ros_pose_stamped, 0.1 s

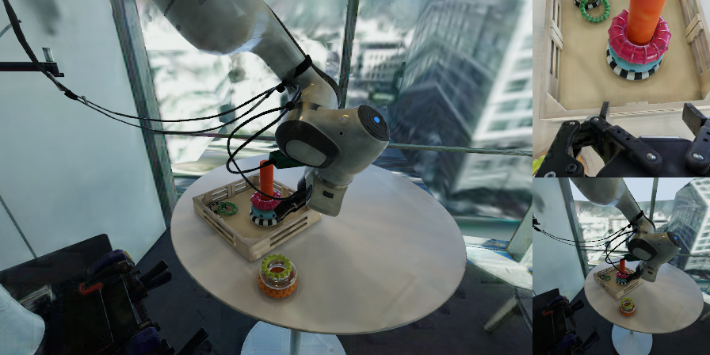R 606 -53 96, 6 56 -82, 100 -5 4, 87. Camera 207 -444 489, 55 69 -47, 78 -62 0
pose: {position: {x: 0.6057, y: -0.0534, z: 0.0963}, orientation: {x: -0.689, y: -0.662, z: -0.227, w: 0.190}}
gripper: {position: 0.0873}

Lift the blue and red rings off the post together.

pose: {position: {x: 0.6107, y: -0.0145, z: 0.0723}, orientation: {x: -0.675, y: -0.678, z: -0.203, w: 0.207}}
gripper: {position: 0.0878}
